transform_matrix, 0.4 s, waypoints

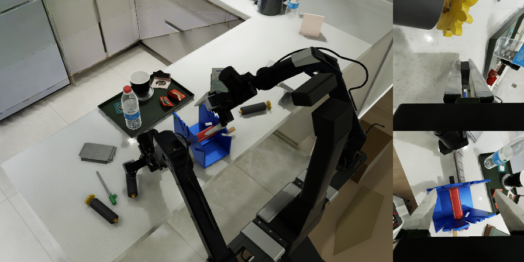R 388 33 213, 51 54 -67, 86 -29 43, 98. L 525 201 26, 70 -17 -69, 69 -11 72, 12. Camera -235 649 1148, 48 -45 -75, -69 -73 0
right matrix: -0.040 0.857 0.513 0.388 0.792 -0.286 0.539 0.033 0.609 0.428 -0.668 0.213; gripper: 0.098
left matrix: 0.195 0.686 0.701 0.525 0.980 -0.106 -0.168 0.201 -0.041 0.720 -0.693 0.026; gripper: 0.012

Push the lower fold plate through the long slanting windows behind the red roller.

right matrix: -0.045 0.859 0.511 0.387 0.789 -0.283 0.545 0.033 0.613 0.427 -0.665 0.214; gripper: 0.099
left matrix: 0.197 0.690 0.697 0.519 0.980 -0.109 -0.168 0.190 -0.040 0.716 -0.697 0.024; gripper: 0.000
